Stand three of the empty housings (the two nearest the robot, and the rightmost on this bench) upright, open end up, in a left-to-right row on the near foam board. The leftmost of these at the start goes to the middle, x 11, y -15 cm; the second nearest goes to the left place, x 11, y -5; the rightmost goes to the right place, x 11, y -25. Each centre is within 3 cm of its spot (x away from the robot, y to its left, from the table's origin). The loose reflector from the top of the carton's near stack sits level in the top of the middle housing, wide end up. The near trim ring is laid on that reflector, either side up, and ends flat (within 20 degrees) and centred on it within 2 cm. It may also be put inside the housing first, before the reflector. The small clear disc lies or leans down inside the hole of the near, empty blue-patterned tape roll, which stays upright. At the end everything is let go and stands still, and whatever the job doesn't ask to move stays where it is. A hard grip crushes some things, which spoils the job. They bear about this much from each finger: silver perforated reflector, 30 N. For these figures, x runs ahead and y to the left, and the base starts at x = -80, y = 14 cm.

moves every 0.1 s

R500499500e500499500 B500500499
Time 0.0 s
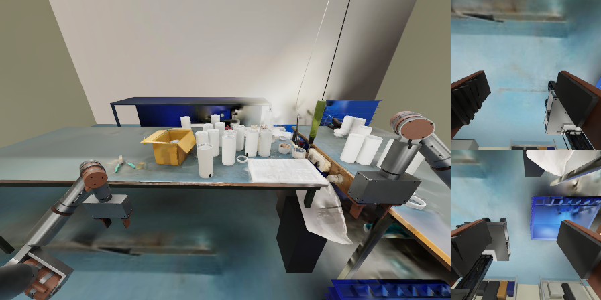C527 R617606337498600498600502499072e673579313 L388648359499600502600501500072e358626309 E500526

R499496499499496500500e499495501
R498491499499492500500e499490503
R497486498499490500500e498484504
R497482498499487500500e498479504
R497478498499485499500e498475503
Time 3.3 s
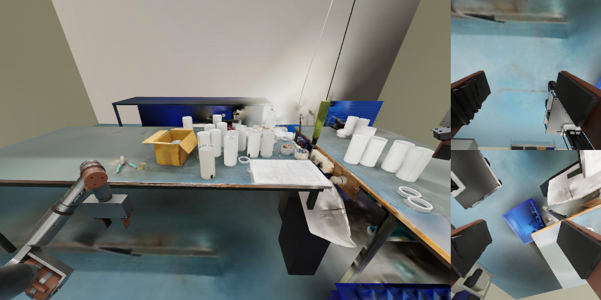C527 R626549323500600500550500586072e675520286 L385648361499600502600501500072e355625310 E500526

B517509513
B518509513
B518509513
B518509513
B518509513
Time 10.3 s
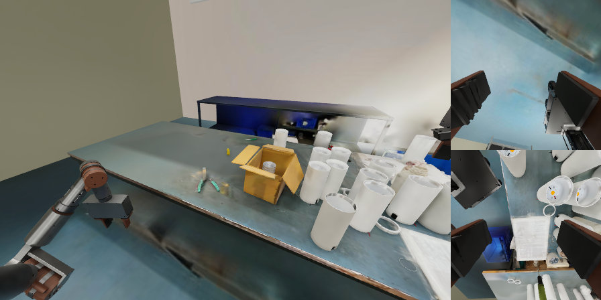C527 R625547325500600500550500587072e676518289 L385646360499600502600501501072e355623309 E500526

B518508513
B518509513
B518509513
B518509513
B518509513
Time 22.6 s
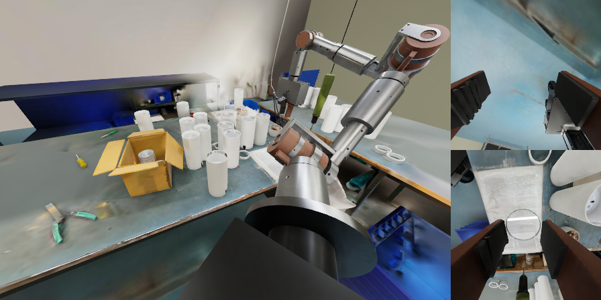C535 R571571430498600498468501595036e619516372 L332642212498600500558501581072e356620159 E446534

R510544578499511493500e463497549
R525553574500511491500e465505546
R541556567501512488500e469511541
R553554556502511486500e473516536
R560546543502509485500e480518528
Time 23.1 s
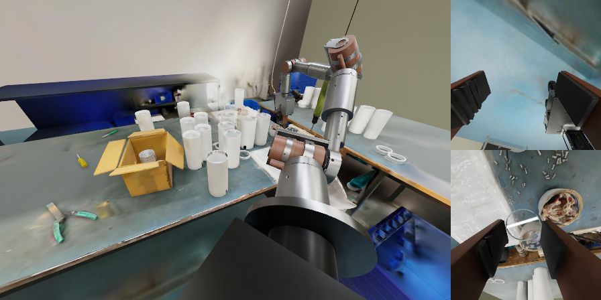C535 R590598467517598501489501599036e603520394 L332642212498600500558501582072e356620159 E446534

R557535531502508486500e486517521
R547525520502506489500e491514514
R529514509501503494500e496509507
R511505502e498503503
R502501501
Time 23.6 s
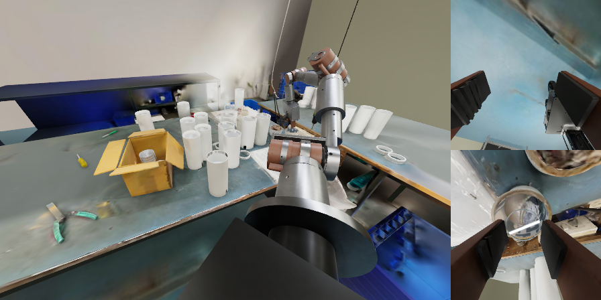C535 R607607475531595501496500600036e600525399 L332642212498600500558501582072e356620159 E446534

hold
hold
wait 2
R502505499
R504509498499499499500
R504510498
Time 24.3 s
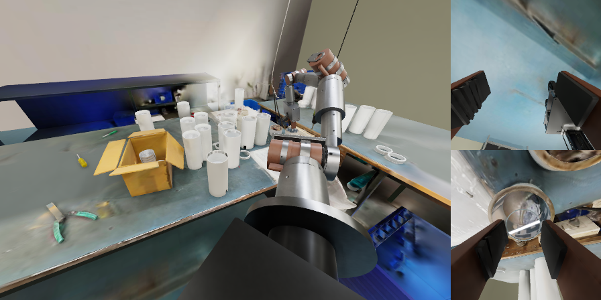C535 R608609475531595501496500600036e600526400 L332642212498600500558501582072e356620159 E446534

R503507499
R501506499
R500507500
R501507500
R501507500
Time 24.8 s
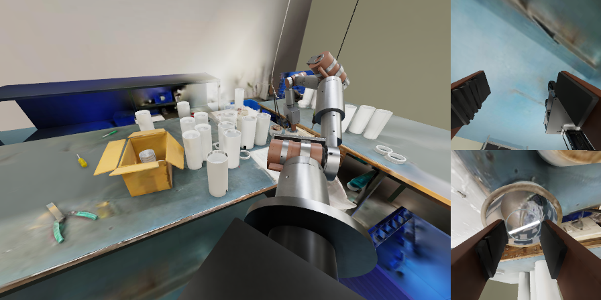C535 R609613475531595501495501600036e600527400 L332642212498600500558501582072e356620159 E446534

R500506500
R500505500
R501505500
R501505500
R500504500
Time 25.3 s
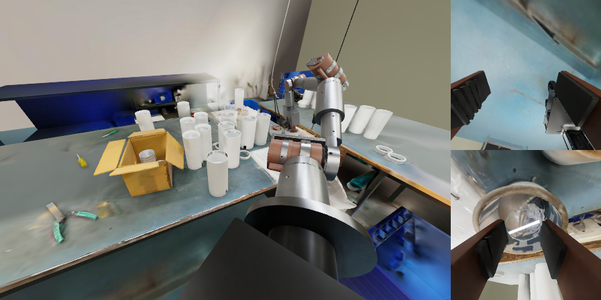C535 R609616475531595501495501600036e601529400 L332642212498600500558501582072e356620159 E446534

R500503500
R501503500
R501503499
R500502500
R500502500
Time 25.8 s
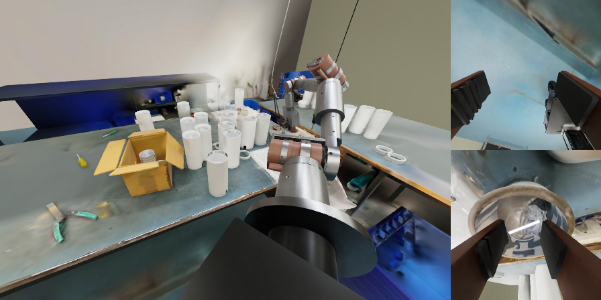C535 R609617475531595501495501600036e601529400 L332642212498600500558501582072e356620159 E446534

R500503500
R500503500
R500503500
R500502500
R501502500
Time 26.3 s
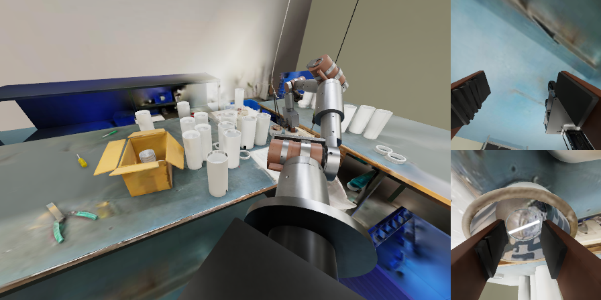C535 R609618475531595501495501600036e601530400 L332642212498600500558501582072e356620159 E446534

R501502500
R500503500
R500503500
hold
hold
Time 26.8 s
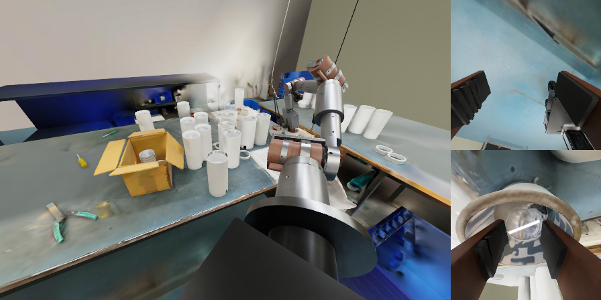C535 R609619475531595501495501600036e601530401 L332642212498600500558501582072e356620159 E446534

hold
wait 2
R500500500500500500514
R500500500500500500505
R500501500500500500495
hold
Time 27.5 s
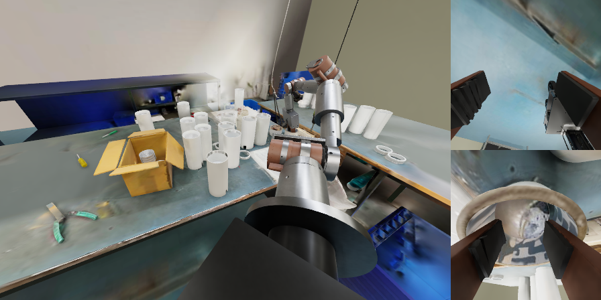C535 R609619475531595501495500600041e601530401 L332642212498600500558501582072e356620159 E446534

hold
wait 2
R498490500
R497481500
R494470500
R493462500
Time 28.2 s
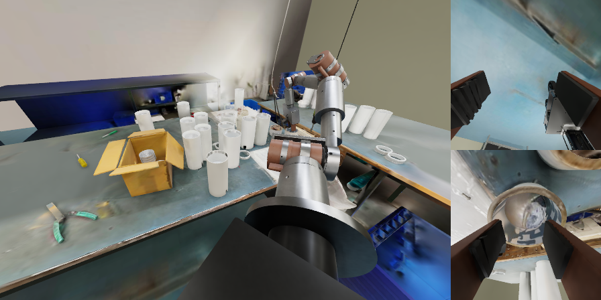C535 R608610474531595500496501600041e600526399 L332642212498600500558501582072e356620159 E446534

R491456500501501500500
R489453499
R488454497
R486455495
R487461495
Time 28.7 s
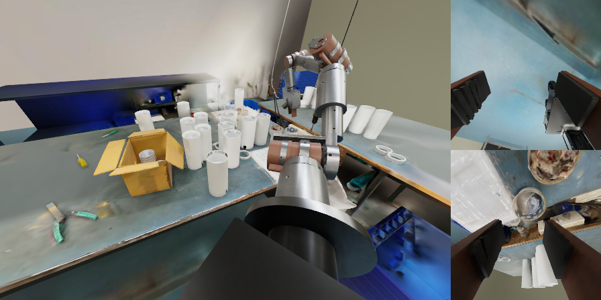C535 R601586472531595500497501600041e595514396 L332642212498600500558501582072e356620159 E446534

R489466496
R492474497
R494481498
R497490499
R499498500
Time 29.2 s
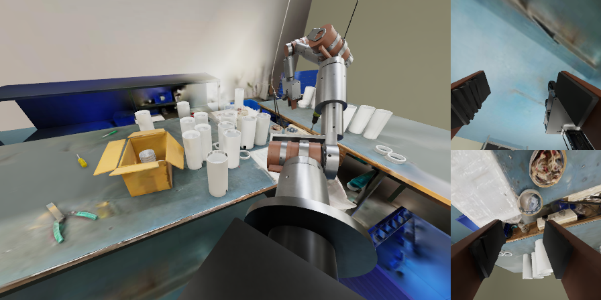C535 R598575471532595501497500600041e592509394 L332642212498600500558501582072e356620159 E446534

hold
hold
R490501498500496502500e501497497
R465502492499489507500e500488490
R440502481498482513500e498478483
R428503467496479515500e498473476
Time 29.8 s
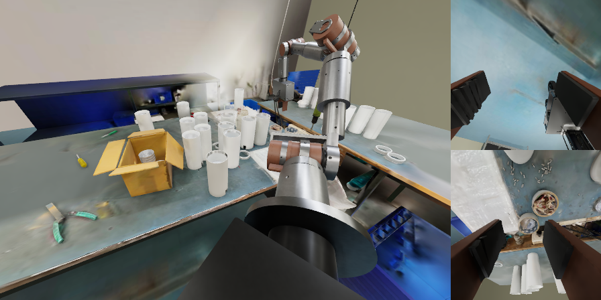C535 R578577464517598503476501597041e591503390 L332642212498600500558501582072e356620159 E446534

R430502458496481515500e499474475
R443501458496486513500e500478476
R467500471497492508500e500486484
R490500489499497503500e500495493
R499500498
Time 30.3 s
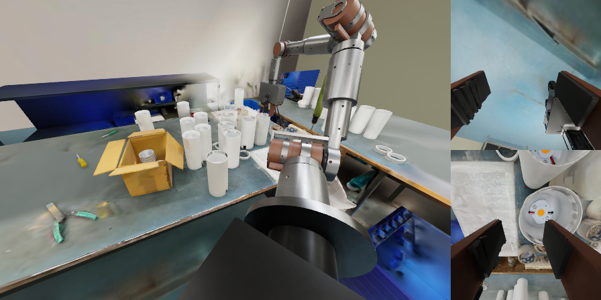C535 R558578450501600499459501591041e591495381 L332642212498600500558501582072e356620159 E446534

hold
hold
hold
R499504499500500500485
R499507498500500500485
R500507498e512512504
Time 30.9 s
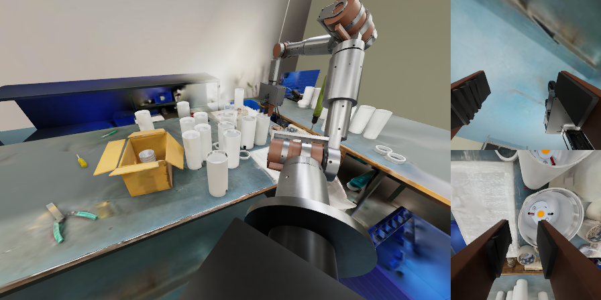C535 R558579449501600500459500591028e592495381 L332642212498600500558501582072e356620159 E446534

R500506498e514514505
R497506499
R499506499
R500505498
R499503499
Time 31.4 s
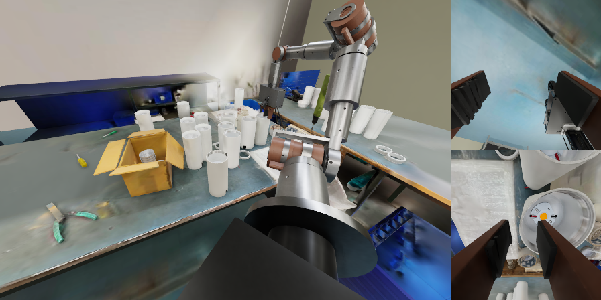C535 R557582449500600500459500591027e595499382 L332642212498600500558501582072e356620159 E446534

R500503500e507508503
R500504500e508509503
R498504500
R500503500
R500503500
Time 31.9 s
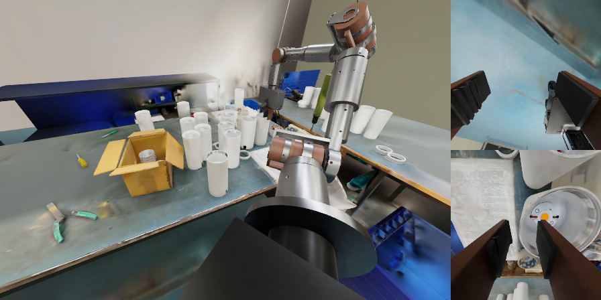C535 R558583449500600500459500591027e597501383 L332642212498600500558501582072e356620159 E446534

R500503500
R500503500
R500502500
R500502500
R500503500
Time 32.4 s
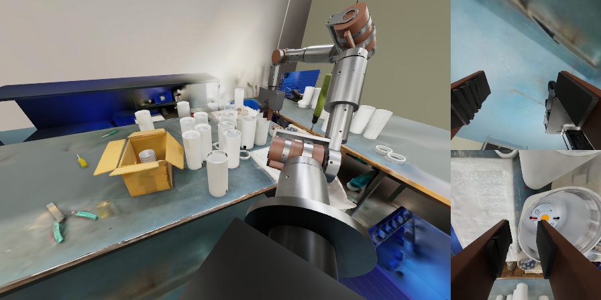C535 R557584449500600500459500591027e597501384 L332642212498600500558501582072e356620159 E446534

R500503500
R500502500
R500503499
R500503500
R500502500
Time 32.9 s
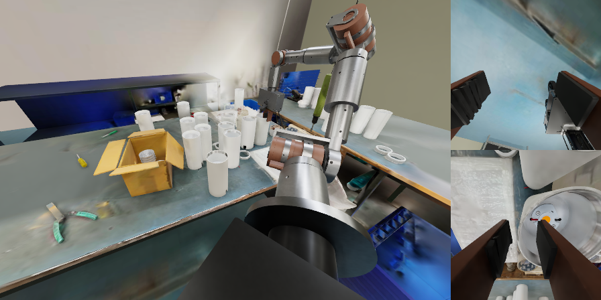C535 R557586449500600500459500591027e598502384 L332642212498600500558501582072e356620159 E446534

hold
hold
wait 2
R500501500500500500473
R500501500500500500473
R500500500500500500493
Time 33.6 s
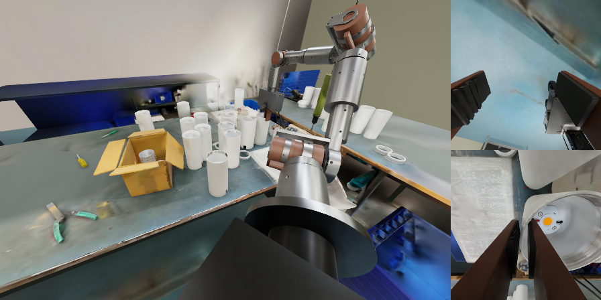C535 R557586449500600500459500591008e598502384 L332642212498600500558501582072e356620159 E446534

R500500500500500500493
R500500500500500500493
R501490499
R502480499
R504480498
R504481496
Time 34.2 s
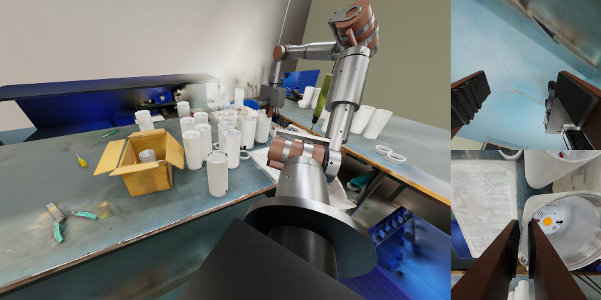C535 R559580447501600499459501591008e597500382 L332642212498600500558501582072e356620159 E446534

R502489497
R500497500
hold
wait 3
R507498497e504499495
R524493490502499499493e514496482
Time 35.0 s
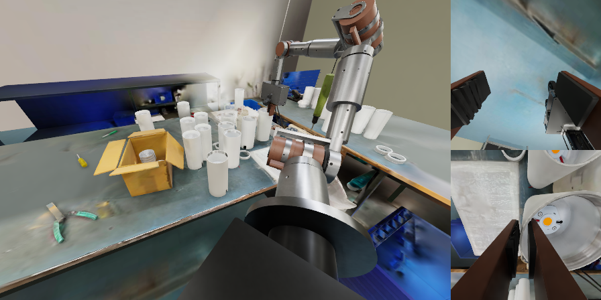C535 R562577446501600500458501591008e600499378 L332642212498600500558501582072e356620159 E446534

R545488481503498497493e525494466
R562489471502499497493e534497454
R571495461e540503445
R570504454500501501493e542511440
R561513452499502503493e537516444
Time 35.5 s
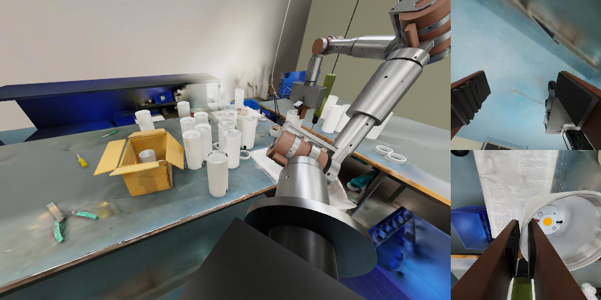C535 R596576426504600501457501590008e617499354 L332642212498600500558501581072e356620159 E446534

R545516458499503504493e529518454
R526512474499502503493e518514472
R509504491e507506490
hold
hold
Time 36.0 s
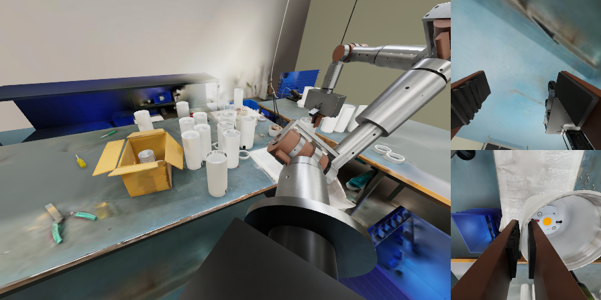C535 R606580417501600500459501591008e625505343 L332642212498600500558501582072e356620159 E446534

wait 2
R500502500
R500504500
R501504500e510515503
R501504500e512519504
R499504501
R499503501
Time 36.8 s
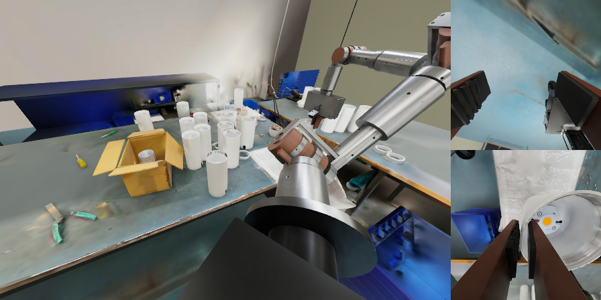C535 R606582417501600500459501591008e628510344 L332642212498600500558501582072e356620159 E446534

R500503501
R500502500e509515504
R500502500e510518504
R499503501
R500503500
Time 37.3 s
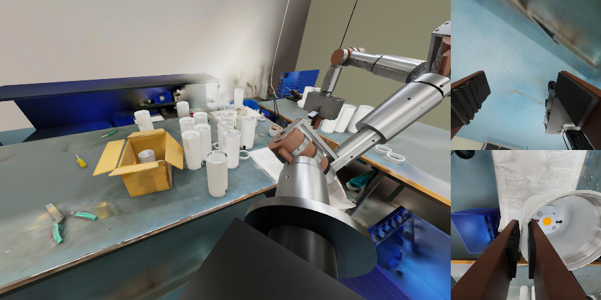C535 R606583417501600500458501591008e631514345 L332642212498600500558501582072e356620159 E446534

R500502500
R500502500e506512503
R500503500e507515504
R499503501
R500502501
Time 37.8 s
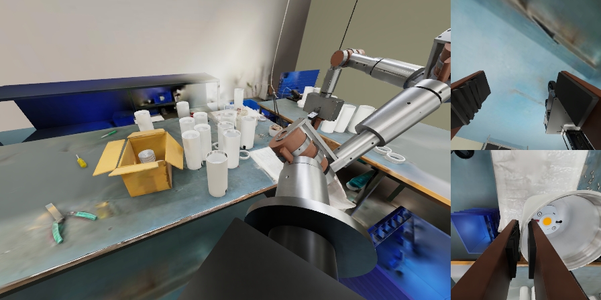C535 R606584417501600500459501591008e632518345 L332642212498600500558501582072e356620159 E446534

R500503500
R500502500e504510503
Re504510503
hold
hold
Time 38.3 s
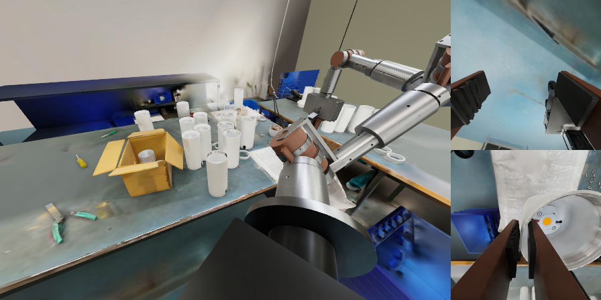C535 R607584417501600500459500591008e634521346 L332642212498600500558501582072e356620159 E446534

hold
hold
hold
R500500500500500501519
R500500500500500501519
R500492500500500500506
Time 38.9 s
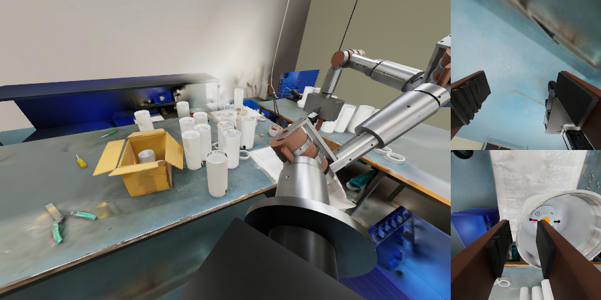C535 R607584417500600500459500591026e633521346 L332642212498600500558501582072e356620159 E446534

R500485500
R500481500e497496503
R500477500e497495503
R499480501
R500485501
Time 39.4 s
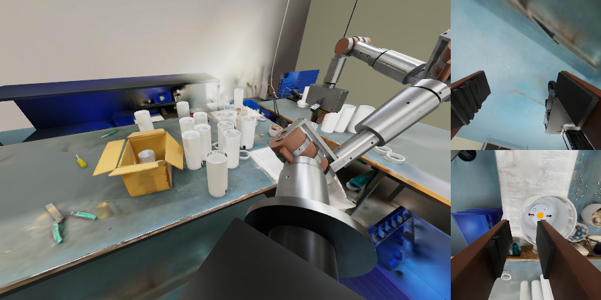C535 R606574417500600500459500591026e632518347 L332642212498600500558501582072e356620159 E446534

R500493500
hold
hold
hold
R498498501e499499501
R492494503501501500500e497495501
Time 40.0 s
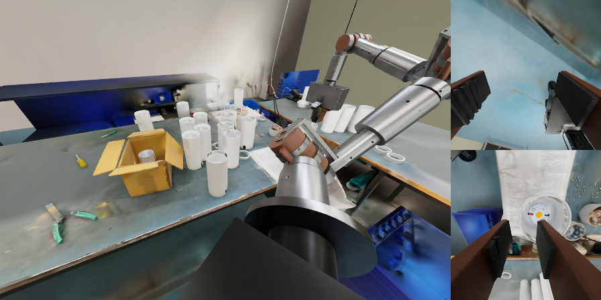C535 R605572418500600500459500591026e631516347 L332642212498600500558501582072e356620159 E446534

R484490505503502499500e494489501
R475485507505502499500e490484501
R466481507506503499500e487480503
R457479507506504499500e483476504
R450479506506503499500e479473506
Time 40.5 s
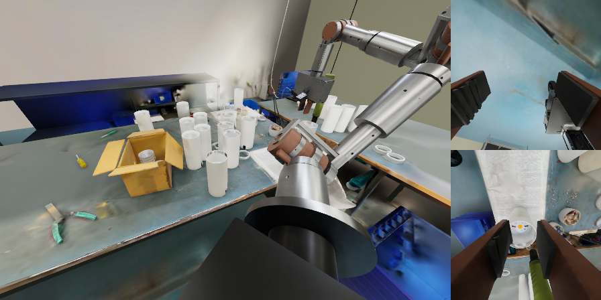C535 R587562422501599511465490593026e623506349 L332642212498600500558501582072e356620159 E446534

R442480503506503499500e475471506
R435483498506504500500e472471507
R431488493505504501500e469471507
R427493487503503502500e465471509
R425498480501503502500e462472510
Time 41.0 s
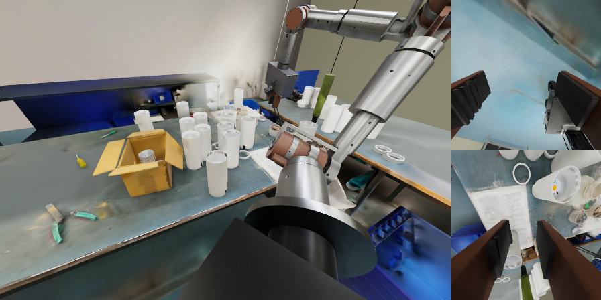C535 R549555418499598520474481595026e607491353 L332642212498600500558501582072e356620159 E446534

R426505474500503501500e459474511
R429512468498503501500e458477511
R433517462496503501500e457480511
R439521458495504501500e458483511
R447523456494504500500e459486511
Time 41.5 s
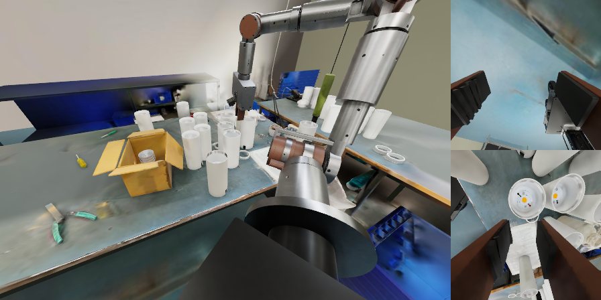C535 R512563398497599514483486597026e585479359 L332642212498600500558501582072e356620159 E446534

R455525455494504499500e461489510
R463525456494504499500e464492509
R471522458493504499500e468494508
R478519463494504499500e472496506
R484516470495503498500e477498505
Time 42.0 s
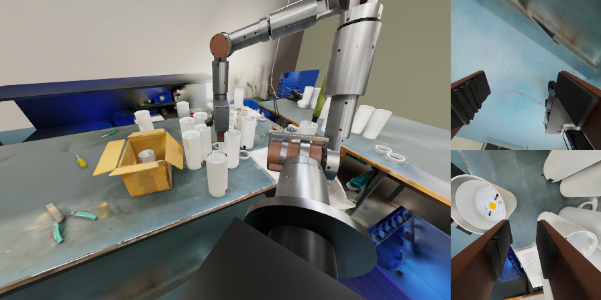C535 R495575376499600503491497600026e568476363 L332642212498600500558501582072e356620159 E446534

R490512478496502498500e483499505
R495507487e491500503
R498502495e497500500
hold
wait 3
R500504500
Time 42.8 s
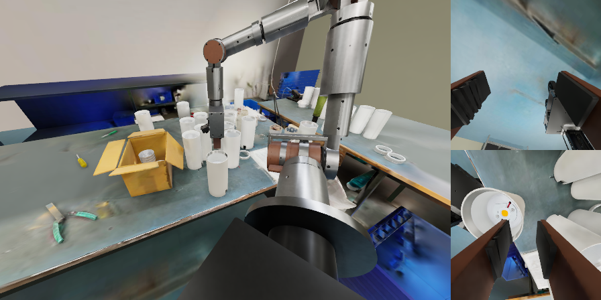C535 R492577371500600500492500600026e564476364 L332642212498600500558501582072e356620159 E446534

R499508500
R499508499e502510520
R500507499e504513525
R499506498
R500506499
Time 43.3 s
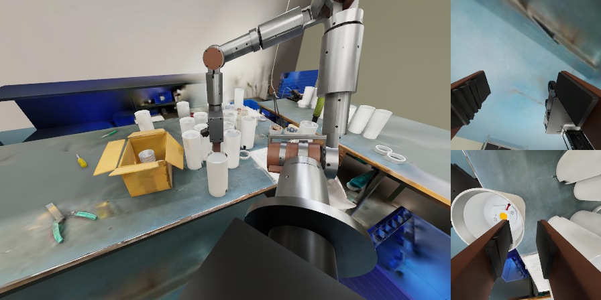C535 R492581370500600500492500600026e563479371 L332642212498600500558501582072e356620159 E446534

R500505499e502509516
R500503499e503512519
R499503499
R499504500
R500504500
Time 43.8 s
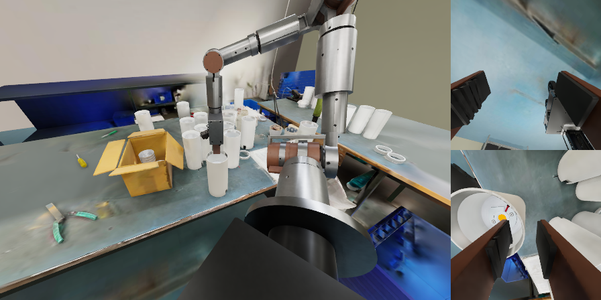C535 R492583370500600500492500600026e563482376 L332642212498600500558501582072e356620159 E446534

R500503500e502508511
R500503500e502509513
R500503499
R500503500
R500503500
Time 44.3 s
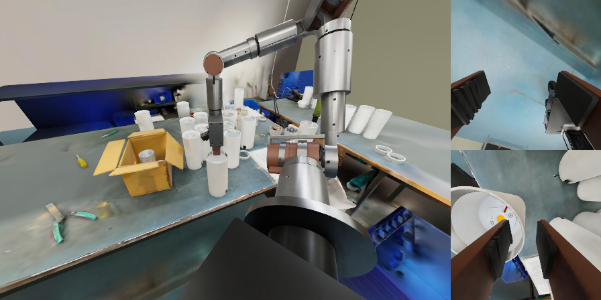C535 R492585370500600500492500600026e563484379 L332642212498600500558501582072e356620159 E446534

R500502500
R500502500e502506507
R500503500e502506508
R500503499
R500502500
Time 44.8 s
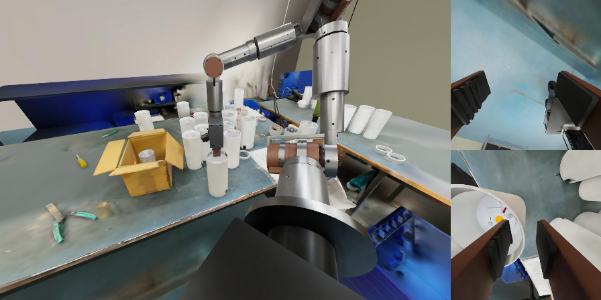C535 R492586370500600500492500600026e563486381 L332642212498600500558501582072e356620159 E446534

R500502500
R500503500
hold
hold
Re502503504
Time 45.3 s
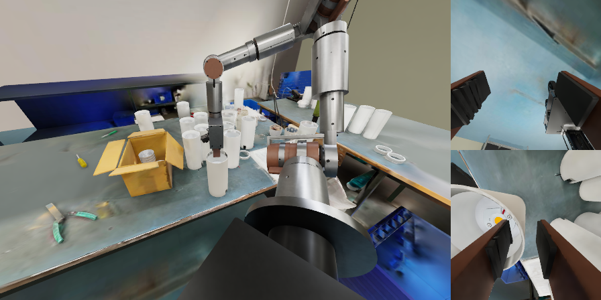C535 R492587370500600500492500600026e563486381 L332642212498600500558501582072e356620159 E446534

Re502503504
hold
hold
hold
R500500500499500500474
R500500500499500500474
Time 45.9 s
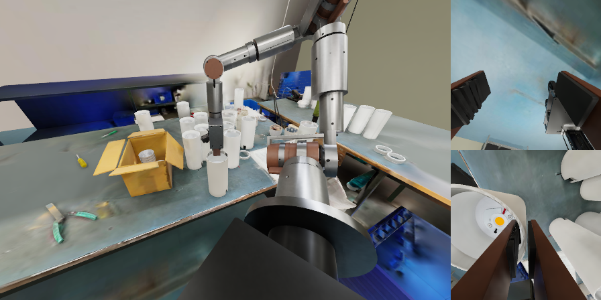C535 R492587370500600500492500600008e563487382 L332642212498600500558501582072e356620159 E446534

R500500500500500500493
R500500500500500500493
R500500500500500500493
R502491499
R504482499
R511473498
R519467497
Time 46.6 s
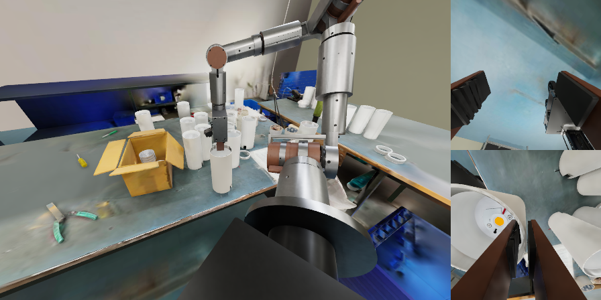C535 R497578369501600500492500600008e569487380 L332642212498600500558501582072e356620159 E446534

R522463496
R524460495
R525460495e532511497
R525461496e528513499
R521466496
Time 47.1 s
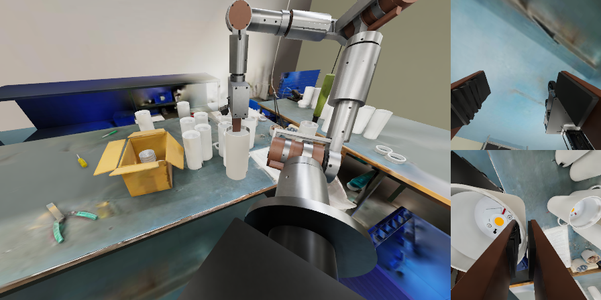C535 R510558367501600500493500600008e585490377 L332642212498600500558501582072e356620159 E446534

R517470496
R513478497
R510484498e507508505
R505492499e503507507
hold
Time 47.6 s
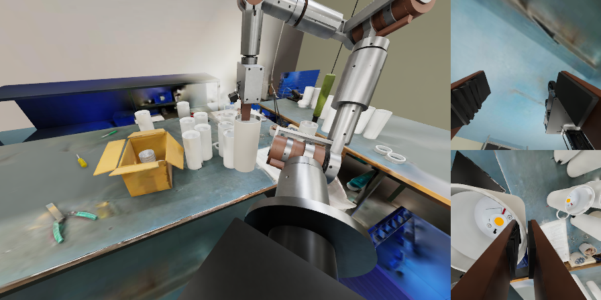C535 R516549366501600500492500600008e590492377 L332642212498600500558501582072e356620159 E446534

hold
hold
R501500503e503502500
R504500511501501501493e508504499
R508501522502501502493e515507497
R513503533502501503493e520510496
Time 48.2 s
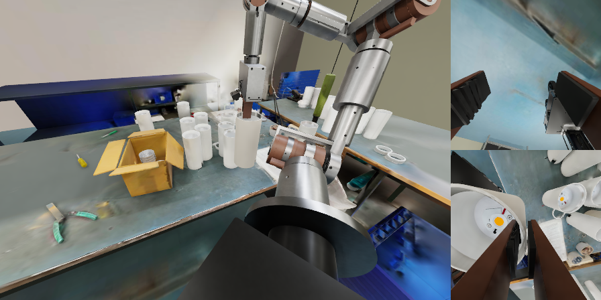C535 R518549373498600502493498600008e594494376 L332642212498600500558501582072e356620159 E446534

R519505541502501503493e525513495
R526507546503501503493e527516495
R533509550503502502493e529519494
R540513552502502501493e530521493
R547518550e531524493
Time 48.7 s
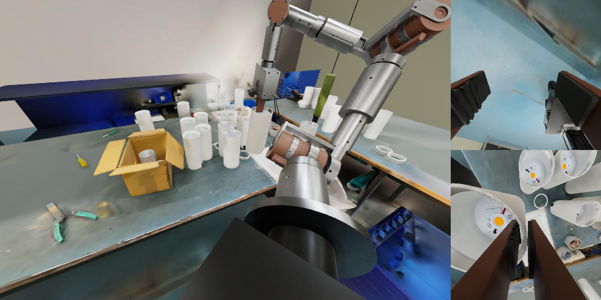C534 R536555400496600506494493600008e609504373 L332642212498600500558501582072e356620159 E446534

R551523546e530527493
R554527542500501500493e528528493
R555530536499501499493e525527493
R553532528498501498493e522526494
R549532521497500498493e518525495
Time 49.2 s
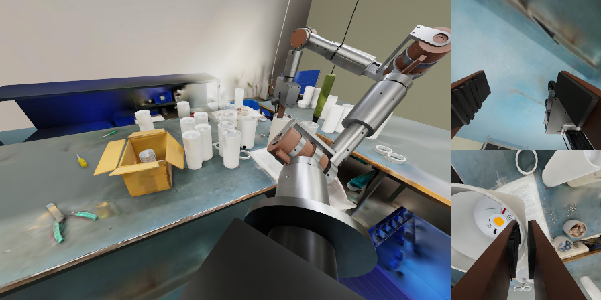C534 R565570420499600505494495600008e622518369 L332642212498600500558501582072e356620159 E446534

R542530516496499499493e515522496
R534526511497499499493e511518497
R525520506498499499493e508514498
R514512503e504508499
R505504501e501503500
